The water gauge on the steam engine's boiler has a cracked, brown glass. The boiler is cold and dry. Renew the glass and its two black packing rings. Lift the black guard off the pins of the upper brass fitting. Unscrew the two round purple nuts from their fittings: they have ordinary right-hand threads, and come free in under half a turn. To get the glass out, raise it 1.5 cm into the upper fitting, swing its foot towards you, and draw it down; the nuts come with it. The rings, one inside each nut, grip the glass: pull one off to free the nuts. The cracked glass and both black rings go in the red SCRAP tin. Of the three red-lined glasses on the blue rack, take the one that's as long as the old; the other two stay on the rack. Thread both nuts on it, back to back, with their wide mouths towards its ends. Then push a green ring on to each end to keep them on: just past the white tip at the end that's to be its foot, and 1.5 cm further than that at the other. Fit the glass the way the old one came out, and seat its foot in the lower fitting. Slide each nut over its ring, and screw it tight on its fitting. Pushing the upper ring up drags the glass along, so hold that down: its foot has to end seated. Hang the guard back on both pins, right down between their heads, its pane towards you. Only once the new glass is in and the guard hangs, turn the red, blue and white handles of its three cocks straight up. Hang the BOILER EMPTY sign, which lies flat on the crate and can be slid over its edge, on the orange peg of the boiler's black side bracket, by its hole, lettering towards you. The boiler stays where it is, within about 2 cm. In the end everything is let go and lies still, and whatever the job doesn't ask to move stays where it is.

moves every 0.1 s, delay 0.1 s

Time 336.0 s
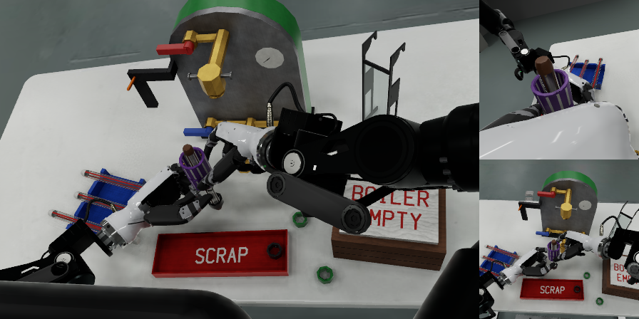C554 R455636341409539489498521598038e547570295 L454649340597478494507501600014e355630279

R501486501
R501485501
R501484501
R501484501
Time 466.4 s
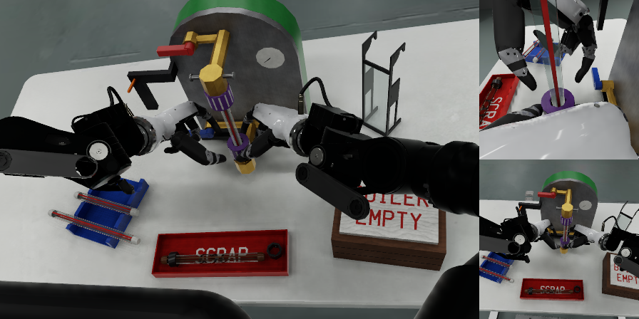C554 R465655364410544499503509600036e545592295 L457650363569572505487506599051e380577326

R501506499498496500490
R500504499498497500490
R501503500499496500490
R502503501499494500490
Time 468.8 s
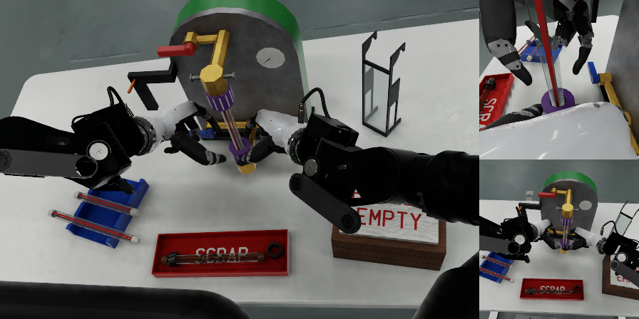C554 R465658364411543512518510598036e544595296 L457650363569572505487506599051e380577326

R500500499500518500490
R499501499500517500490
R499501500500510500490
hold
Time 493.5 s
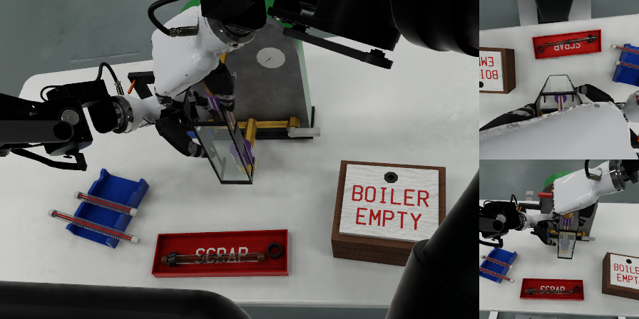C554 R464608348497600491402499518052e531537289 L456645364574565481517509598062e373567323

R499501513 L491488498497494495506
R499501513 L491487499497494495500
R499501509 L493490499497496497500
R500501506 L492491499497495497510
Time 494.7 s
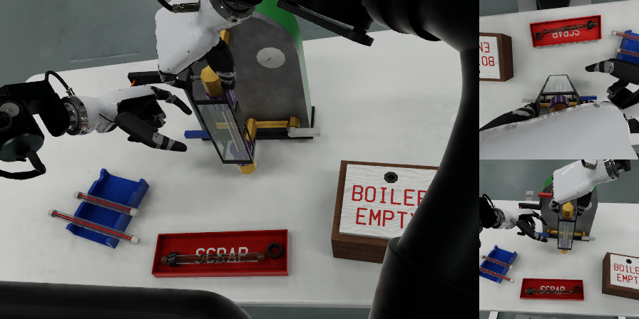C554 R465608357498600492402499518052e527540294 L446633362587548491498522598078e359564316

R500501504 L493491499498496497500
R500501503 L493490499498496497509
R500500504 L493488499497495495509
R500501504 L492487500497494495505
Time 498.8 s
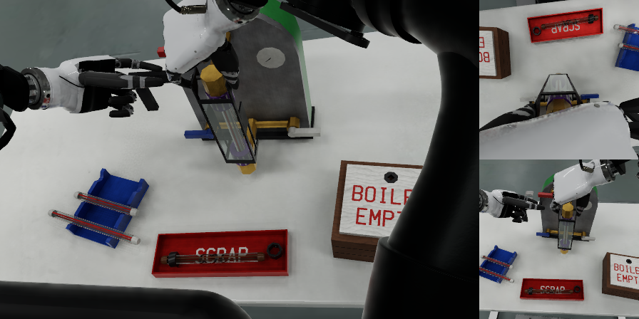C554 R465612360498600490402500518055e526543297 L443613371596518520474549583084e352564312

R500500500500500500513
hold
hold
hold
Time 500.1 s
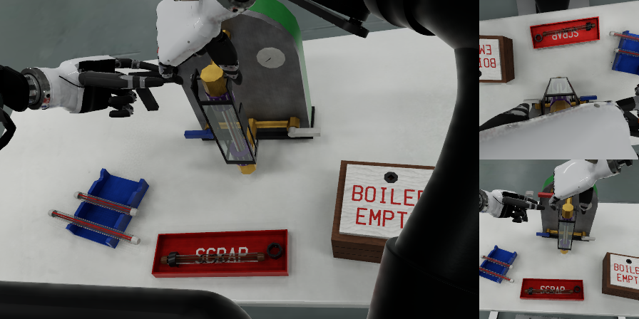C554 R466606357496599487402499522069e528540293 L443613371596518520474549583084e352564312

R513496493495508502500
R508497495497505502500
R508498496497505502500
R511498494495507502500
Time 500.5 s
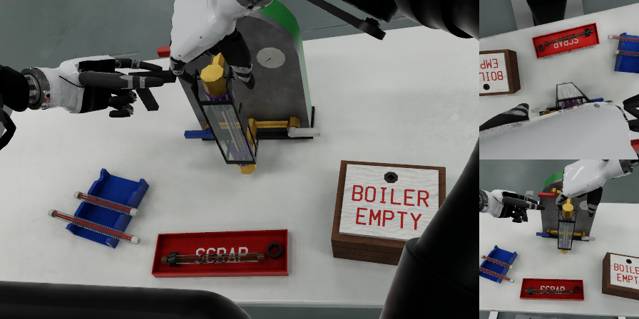C554 R470605354492598482405498531069e532539290 L443613371596518520474549583084e352564312

R514498493495508502500
R513498493495507503500e516503492
R509498495497505502500e513504495
R511501496497506501506 Le502495500
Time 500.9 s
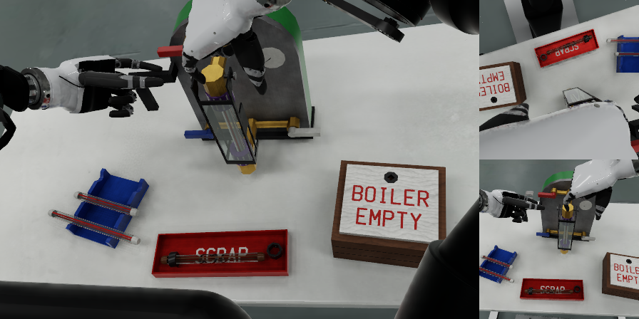C554 R475604352487596477408497540069e536539288 L443613371596518520474549583084e352563312

R512502494495507502506 Le502494500
R513501494494507503505
R514501494495508502500
R510502496497505501500
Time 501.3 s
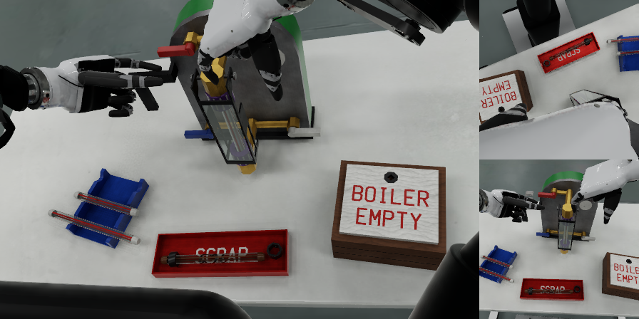C554 R480605349482594471413498549073e540540285 L443613371596518520474549583084e352563312

R509502496497505502500
R511503495495507503500
R514505495494508502500
R514505495494508502500e514509494
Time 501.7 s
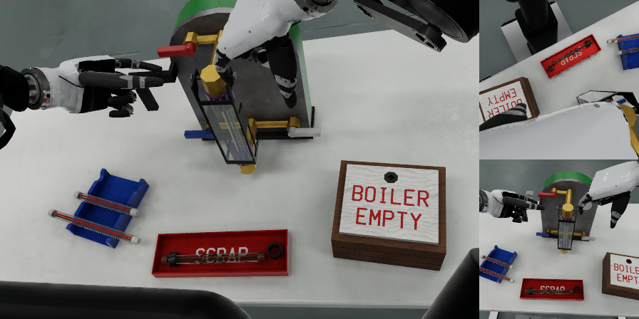C554 R484606348477592468417499556073e543541283 L443613371596518520474549583084e352562312

R509503496497505502500e512509496
R511507497496505502506
R512508497495507502506
R513508497494508502500
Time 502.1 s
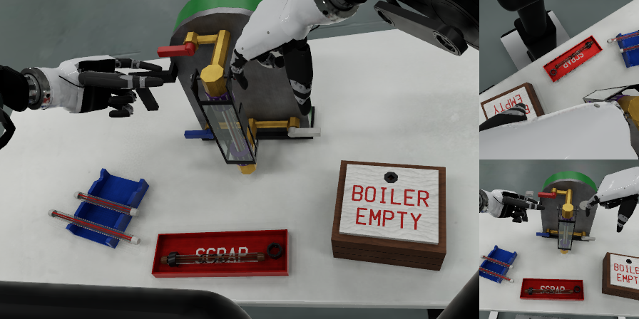C554 R488608346471589465422500563076e547543281 L443613371596518520474549583084e352562312

R513508496494508502500
R509506498496505502500
R508507498497505502505 L503500501
R509509498495507502505 L505500502
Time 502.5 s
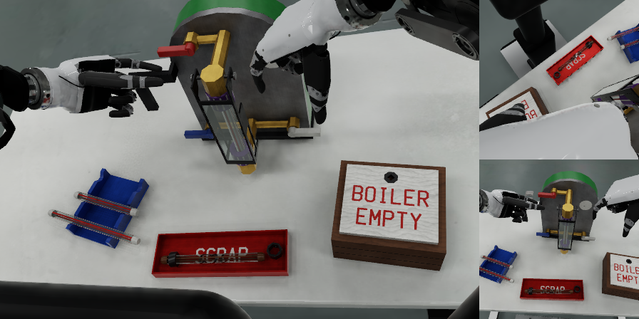C554 R492610346466586463428502569078e549545279 L443613371597518519474550583085e353562312

R511511498494508502500e510511498 L506500503
R512511498494508502500e510512498 L506499502e507495503
R510510498496505502500 L504499501e505494502
R508509499496505502500 L504499502
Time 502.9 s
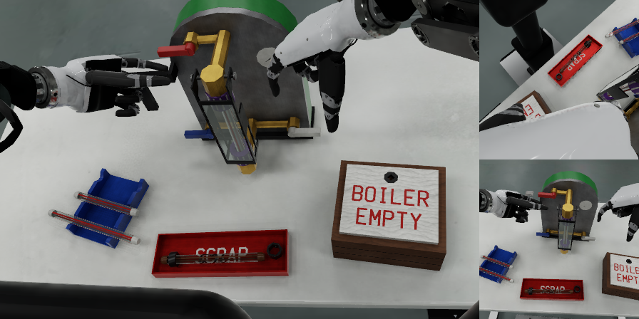C554 R496614345460583460435505576079e552547278 L445613371596518519474550583085e355562313

R508511500495507502500 L505500503
R510513500494508502500 L505500502
R510513500494508502500 L505500502
R507509500496505501500 L504499502
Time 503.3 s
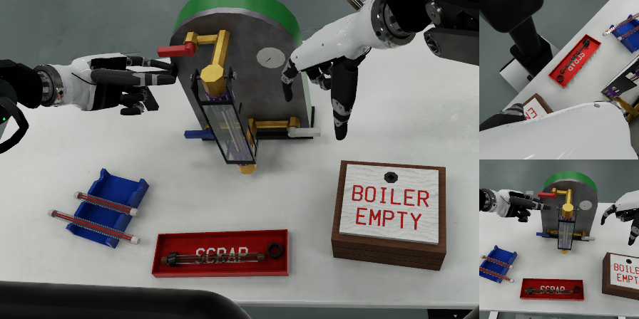C554 R499618345453578459442508581079e553549278 L447614371596518519474549583085e356561314

R506509500496505501506 L501496502
R506511501495507502506 L498492502
R509515501495508502500e506511501 L497490502
R508515501495508502500e506512501 L497490502
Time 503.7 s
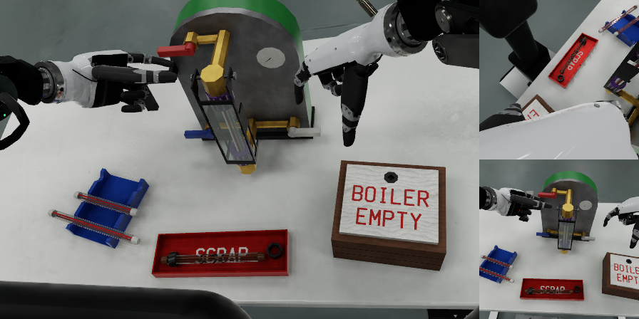C554 R501621346448575459449511585083e554551279 L447611372597518519474549583085e357560314

R507512500495505502500 L498493501
R505511500495505502500 L499492501
R504512502495507502500 L499491501
R505515502494507502500 L500489501e502490497
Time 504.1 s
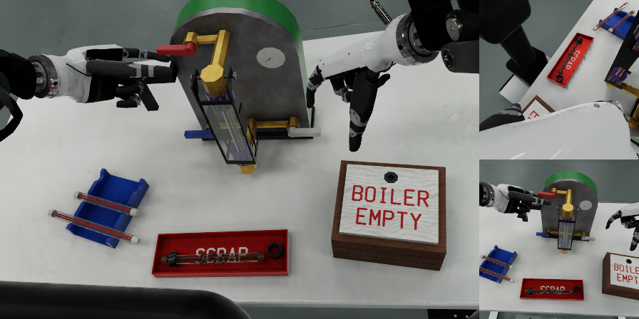C554 R504626346442571460457515589083e555554279 L447609372596518519474550583085e356559313

R505516502494507502500 L500489501e502490497
R503512500496505501500 L500491502
R503512500496505501505 L501493501
R502513502495506502505 L502493501
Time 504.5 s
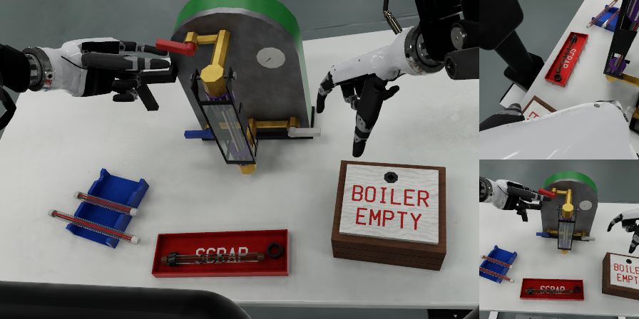C554 R505630347437567461464520591084e555556281 L447606372596518519474550583085e357556312

R503516503494507502500 L502491501
R503516502494507502500 L503490501
R502512500496505501500 L502493501
R501512501496505501500 L503494501
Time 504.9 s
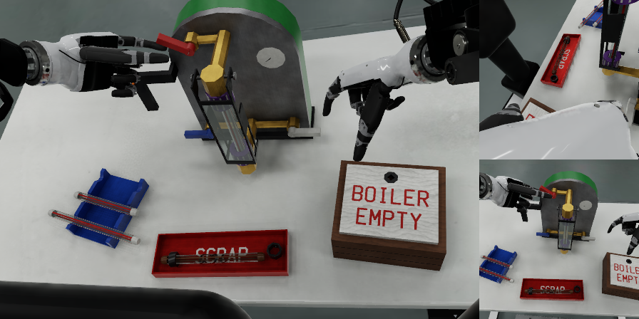C554 R507635349431563463472525593085e555559283 L448603372596518519474549583085e357555312

R501513503495506502500 L504493500
R502516503494507502500 L505491500
R501517503493507502500 L506492500
R500512501495504501500 L504494500
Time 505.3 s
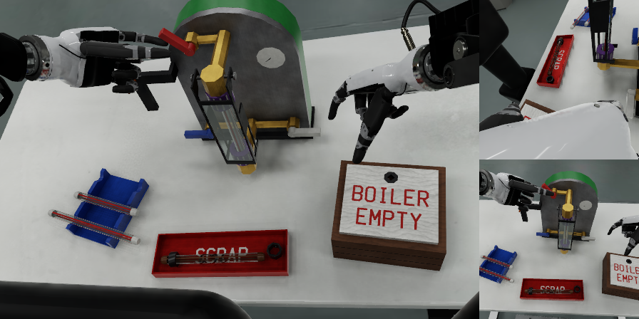C554 R508640351426558466481531593085e554561285 L450601371596518520474550583085e358554312

R500512501496504501500 L504495500e505493499
R500513503495507502500 L505495500e506492500
R500516504494508502500 L507494500
R499516504494507502500 L507494500
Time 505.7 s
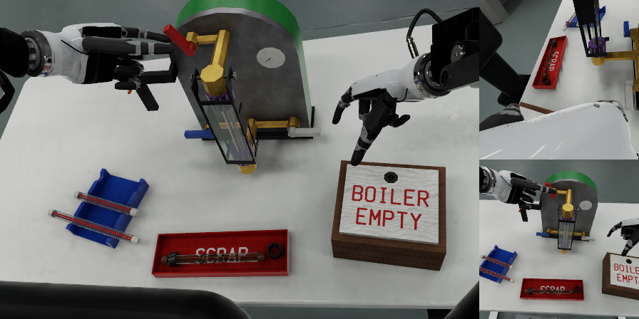C554 R508644352421554469488536593085e553564287 L452600371596518520474550583085e360552312

R498512502496504501500 L504496500
R497511502496504501500 L504496500
R497512504495506502500 L504497500
R497515504494507502500e498515506 L505497500
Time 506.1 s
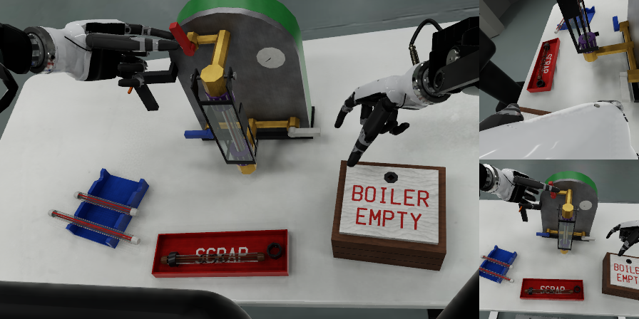C554 R508649354418550473495541591085e552567290 L453599371596518520474549583085e361551313

R497516504494507502500e498515506 L504497500
R499514500495504502500 L503497500
R497512501496504502500 L502498500e504493498
R495512504495506502500 L502498500e505492498
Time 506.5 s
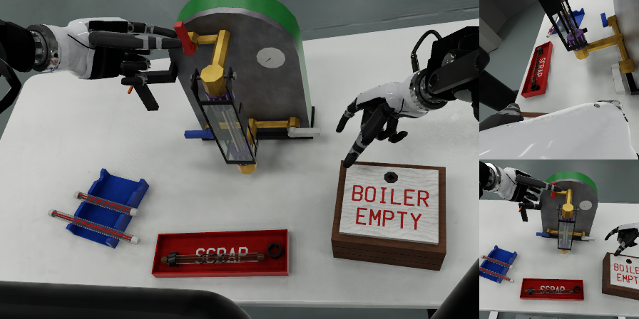C554 R507653356414546477501546589085e551572292 L454598371596518520474550583085e362550313

R494515505494507502500 L502498500
R494514505494507502500 L502498500
R495511502496504501500 L502498500
R495509502497504501500 L502498500
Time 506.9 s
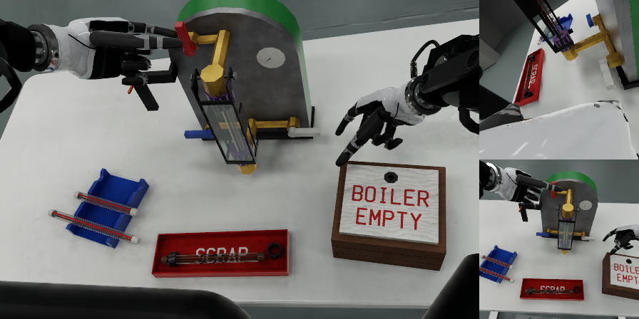C554 R506658358411543482508552585085e549575294 L454598371596518520474550583085e363549312

R494509504496505502500 L502498500
R494510503496505502500 L502498500
R494510502496504502500 L502498500
R495509503496504501500 L502498500
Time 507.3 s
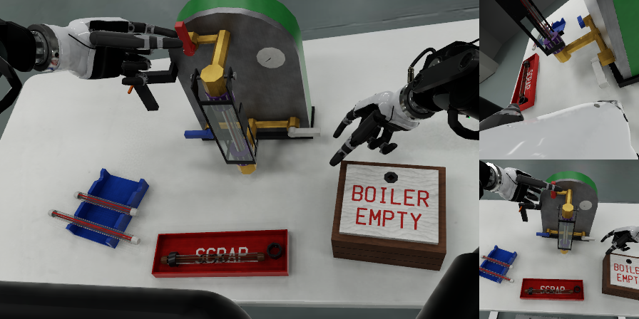C554 R504661360409539487513556582085e547578296 L454598371596518520474550583085e364549312

R495508503496504501500 L502498500e504494498
R494506501497502501500 L502498500e504493498
R495506500498502501500 L500498499
R495505501498503501500 L499498499
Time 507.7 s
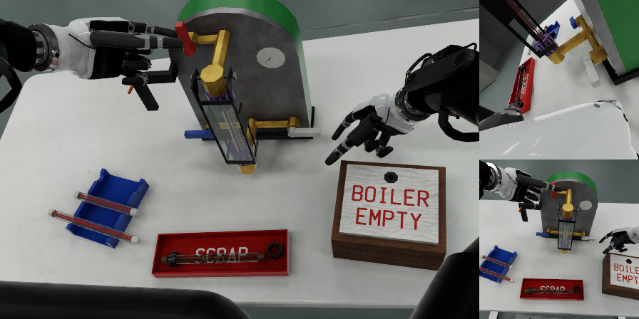C554 R503663362408538490516560579086e545580297 L454598371596518520474549583085e364547312

R496505501498503501500 L498498499
R495504502498502501500 L498499499
R496504501498502501500 L497500500
R495504500 L497500500
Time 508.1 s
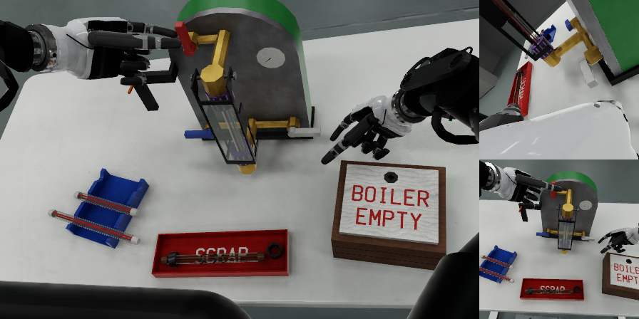C554 R502664363407537493518562577086e544582298 L454598370597518519474549583085e363547311

R496504500498501501500 L497500500
R496503501498502501500 L497500500
R496504501498502500500 L497500500
R496504501498502501500 L496500500e501494496
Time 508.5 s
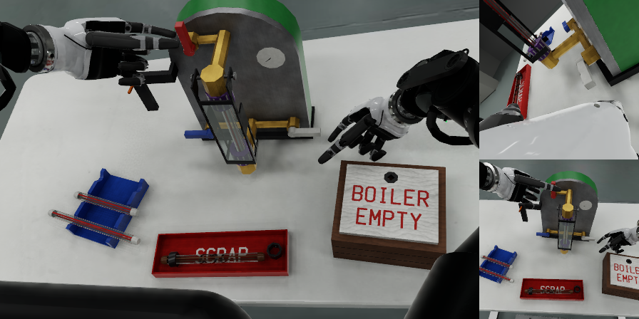C554 R501665363407536494520563575086e543583298 L454597370597517519474549583085e363547311

R496504501 L496501500e501493496
R497504500498502501500 L497500500
R496503500 L498500499
R496504501498502500500 L497500500
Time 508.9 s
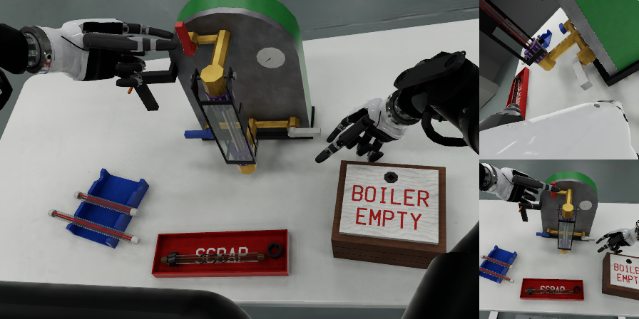C554 R500666364406535496521565573086e543584299 L453598370597518519474549583085e363546310

R496504501 L496500500
R497502500 L497501500
R498501499 L498501501
R498501499
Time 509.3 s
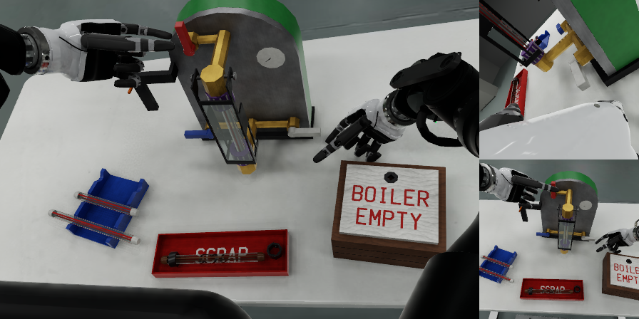C554 R500667365406535497522566572086e542584299 L452597370597517519475549583085e362546310

R498501499
L498501501
hold
hold
hold
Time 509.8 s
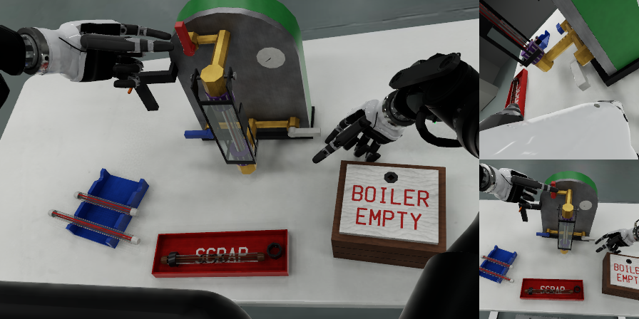C554 R499667364406535497522566572086e542585299 L452598370596518520474549583085e362546310

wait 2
R498500500 L498504496499498499500
R495500501 L495508492498496499500
R493500501 L494511490496496499500
R493499501 L495510490496497498500
R493499501 L495510491497497498500
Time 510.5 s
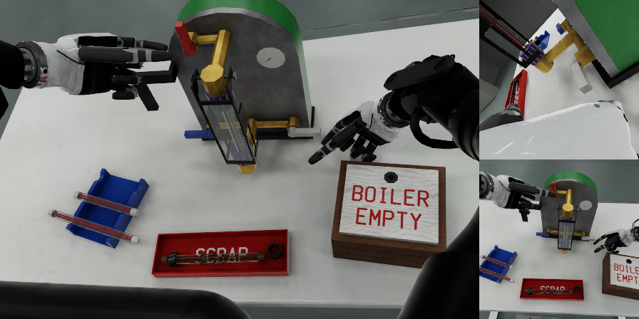C554 R497667364406535497522566572086e541585300 L450601367596516524471553580085e360547309

R493499501 L494511490497496499500
R493499501 L494511490497496499500e499497497
R494498501 L496508492498498499500e501494497
R498496501 L498509496498498499500
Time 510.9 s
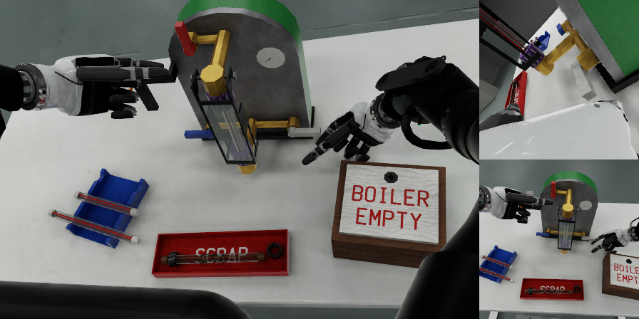C554 R495667365406535497522566572086e541584300 L447605363595516529468557576085e359547309

R500494501 L498512497498497499500
R502493501 L497517497497497499500
R503493501 L498517497496497499500
R504492501 L498516497496497499500e507498503
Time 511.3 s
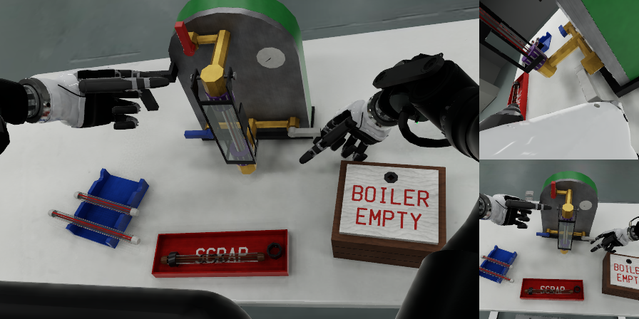C554 R494666364406535496522566572086e541583300 L446610363593515533465560572085e360548309

R504492501 L498516497497497499500e509496503
R503492501 L498514497498497499500
R503492502 L499514497497497499500
R502492502 L498517498497497499500
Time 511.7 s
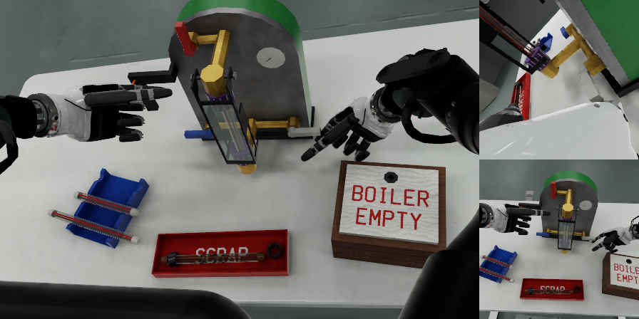C554 R495663364406535496522566572086e542582300 L445616362592514537463563568085e362548311

R501492502 L499516499497497499500e509500505
R501492502 L498517499496497499500e510498505
R500492502 L499514500498498499500
R500492502 L499515501498497499500
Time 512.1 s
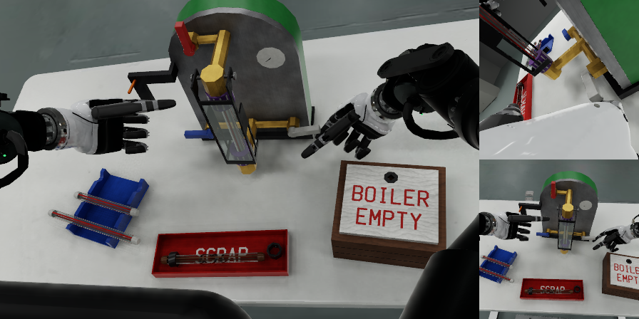C554 R495661364406535496522566572086e542580299 L444621363590513540462567564085e364550313

R500492502 L498517500497496499500
R500492502 L498517500497497499500
R501492502 L499516500497497499500e509502505
R500492502 L499516500496497499500e511501505
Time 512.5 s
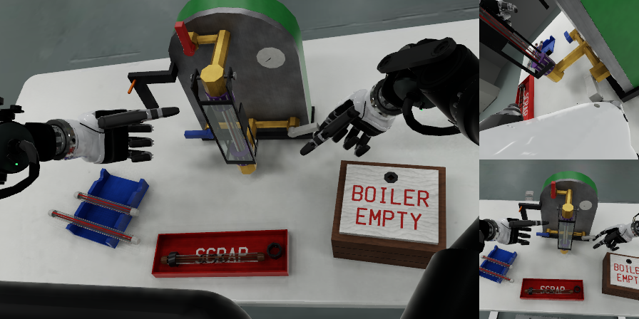C554 R495659364406535496522566572086e543579299 L443628363588513545459570559085e365553315

R500493501 L500514501497498499500
R499493501 L499515502498497499500
R499494502 L498517501497496499500
R499493502 L499517501496497499500
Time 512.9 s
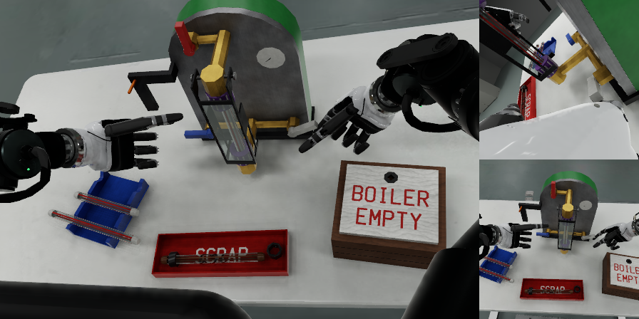C554 R495658364406535496522566572086e543578299 L442633364586514549458573554085e368555318

R499493502 L500515502497497499500
R499493502 L500515501497497499500
R499494502 L500516500497497498500
R498494502500502501500 L500516502497497498500e507508505
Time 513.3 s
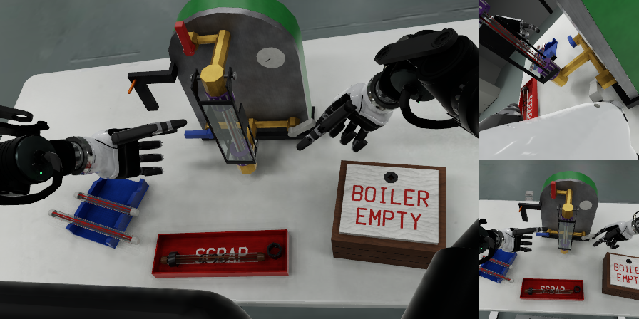C554 R494656364406535496522566572086e543577299 L442639365584514552457576549085e370559320

R497494502500504501500 L500516502497497499500e508507505
R497494502501504500500 L500515503497497499500
R497494502501504500500 L500516502497496499500
R497494502501504500500 L500516502497496499500
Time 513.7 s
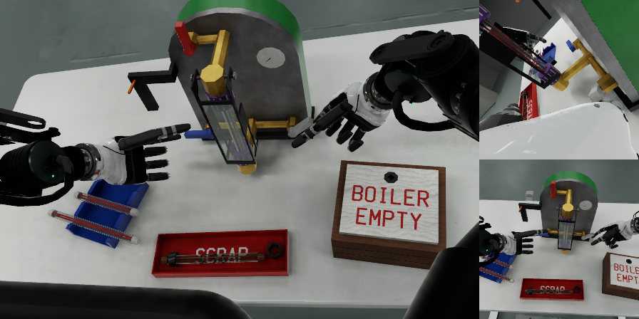C554 R492655365406534502526567570086e544576298 L442645367581514556456578544085e372563321

R497494502500504500500 L500516502497497499500
R497493502500504501500 L500515503497497498500
R497494502501504500500 L500515502497497498500
R497495502501503500500 L501515503496497499500
